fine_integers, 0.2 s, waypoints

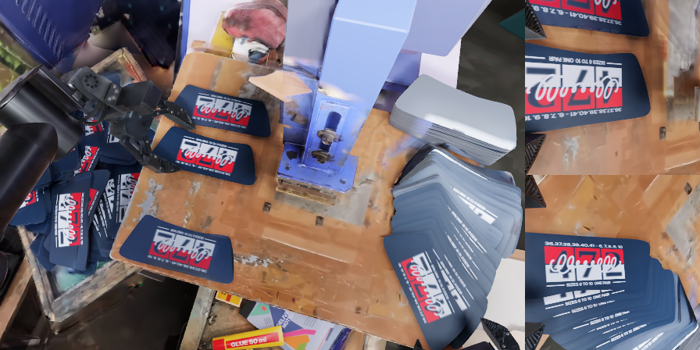R 230 -285 61, 61 13 -78, 51 -82 27, 103. L 462 253 8, -2 -64 -77, -100 3 -1, 88. Camera 171 25 841, 31 7 -95, 23 -97 0
23045,-28473,6119,27390,9213,10136,10300,46178,25292,798,17872,-18554,6487,8826

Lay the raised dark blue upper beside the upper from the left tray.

23024,-28270,6040,27440,9220,10159,10300,46800,24795,974,17957,-18438,6416,10300
